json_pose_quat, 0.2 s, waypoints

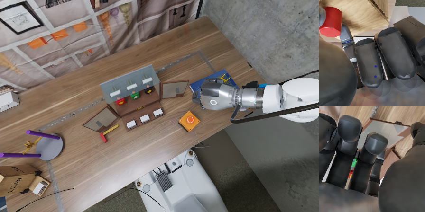R 482 -262 253, 65 -36 -67, -48 -88 -1, 42, tips -53 -133 240, -50 -187 240, -11 -127 172, 11 -127 167, 23 -134 139. L 545 590 201, 17 -26 -95, 82 57 -1, 20, tips -69 150 219, -70 180 220, -32 148 128, -13 151 125, 2 166 111. Camera 351 12 776, 29 -16 -94, -47 -88 0
{"right": {"position": [0.482, -0.262, 0.253], "rotation": [0.099, 0.885, -0.229, 0.393], "gripper": 0.042, "thumb": [-0.053, -0.133, 0.240], "index": [-0.050, -0.187, 0.240], "middle": [-0.011, -0.127, 0.172], "ring": [0.011, -0.127, 0.167], "little": [0.023, -0.134, 0.139]}, "left": {"position": [0.545, 0.590, 0.201], "rotation": [0.138, 0.455, 0.876, -0.077], "gripper": 0.020, "thumb": [-0.069, 0.150, 0.219], "index": [-0.070, 0.180, 0.220], "middle": [-0.032, 0.148, 0.128], "ring": [-0.013, 0.151, 0.125], "little": [0.002, 0.166, 0.111]}}

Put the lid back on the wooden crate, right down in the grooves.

{"right": {"position": [0.482, -0.261, 0.254], "gripper": 0.044, "index": [-0.050, -0.186, 0.240]}, "left": {"position": [0.544, 0.590, 0.197], "rotation": [0.135, 0.455, 0.877, -0.077], "gripper": 0.000, "thumb": [-0.069, 0.149, 0.219]}}
